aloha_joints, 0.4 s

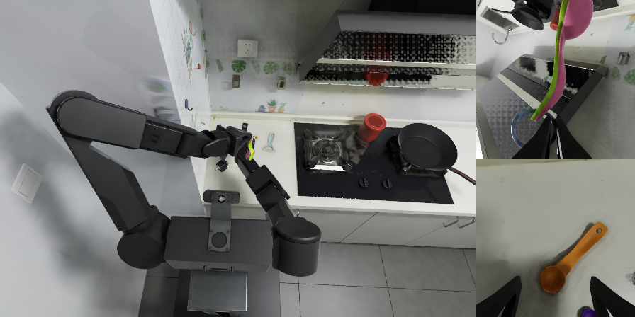R joints -43 -5 41 -42 -30 -34 38, 631 -52 50, 65 -5 -76, -7 -100 1, 65. L joints -33 -162 53 129 -14 -10 -20, 336 -60 531, 50 -77 -39, 70 63 -34, 6. Camera -185 -45 1271, 51 1 -86, 5 -100 1
[-0.584, -2.831, 0.926, 2.249, -0.241, -0.174, -0.351, 0.06, -0.743, -0.081, 0.714, -0.737, -0.531, -0.601, 0.660, 0.65]

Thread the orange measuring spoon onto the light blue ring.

[-0.584, -2.831, 0.926, 2.249, -0.241, -0.174, -0.351, 0.00, -0.777, -0.112, 0.684, -0.594, -0.564, -0.550, 0.577, 0.65]
